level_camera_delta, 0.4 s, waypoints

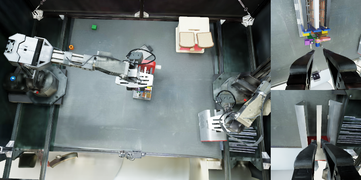R 349 903 77, 0 100 1, 100 0 2, 7. L 15 872 240, 26 97 -1, 96 -26 -13, 17. Camera 1035, -1 97 26, 100 1 0

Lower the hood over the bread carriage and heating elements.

R485420500499501499493 L476475494515512507499
